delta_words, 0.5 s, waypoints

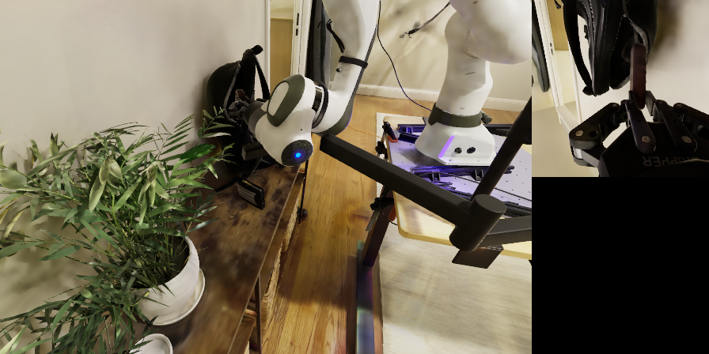R -69 313 764, -39 5 92, -92 0 -39, 21. Camera 656, 0 62 79, 100 0 0

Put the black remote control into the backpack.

R left 20 down 30 away 74 tipnear 3 cw 3 tipright 1 close 21
